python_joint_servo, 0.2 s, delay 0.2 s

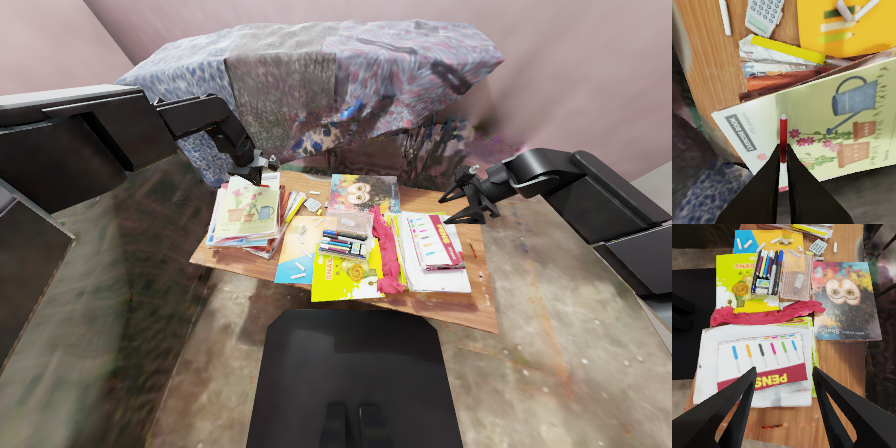R joints -30 46 30 -84 -61 71 64, 497 -239 167, 3 58 -81, 100 -6 0, 63. L joints 75 -33 -93 49 17 -73 -18, 641 305 125, -1 -1 -100, -98 20 0, 7. Torso joints 200. Base. Camera 217 23 572, 51 4 -86, 2 -100 -4
right.servo_j([-0.525, 0.810, 0.525, -1.458, -1.069, 1.245, 1.110])
right.gripper.move(0.063)
left.servo_j([1.312, -0.574, -1.615, 0.857, 0.299, -1.277, -0.322])
left.gripper.move(0.007)
torso.move(0.200)
base.move(0.000, 0.000, 0.000)

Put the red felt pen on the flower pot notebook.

left.servo_j([1.286, -0.549, -1.630, 0.814, 0.236, -1.241, -0.243])
left.gripper.move(0.004)
base.move(0.000, 0.000, -0.001)
